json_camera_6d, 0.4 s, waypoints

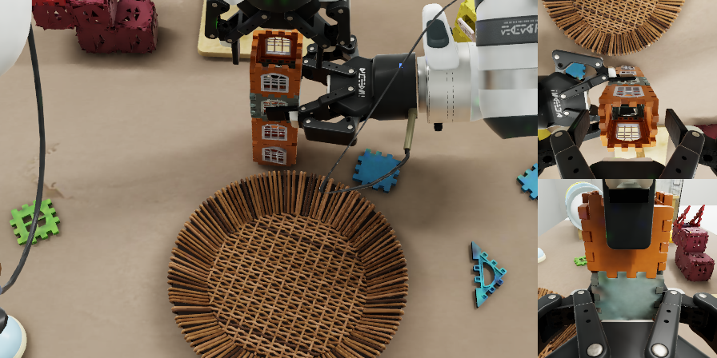R 8 -100 925, -98 3 19, 7 -86 50, 55. L 10 -131 874, 0 50 86, -100 -6 4, 87. Camera 867, 0 -51 -86
{"right": {"position": [0.008, -0.100, 0.925], "rotation": [-0.177, -0.508, -0.843, 0.069, -0.861, 0.504], "gripper": 0.055}, "left": {"position": [0.010, -0.131, 0.874], "rotation": [-0.074, 0.861, -0.502, -0.997, -0.063, 0.040], "gripper": 0.087}}

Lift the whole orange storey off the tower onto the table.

{"right": {"position": [0.008, -0.100, 0.925], "rotation": [-0.177, -0.508, -0.843, 0.070, -0.861, 0.504], "gripper": 0.055}, "left": {"position": [0.008, -0.135, 0.866], "rotation": [-0.074, 0.862, -0.501, -0.997, -0.061, 0.042], "gripper": 0.088}}
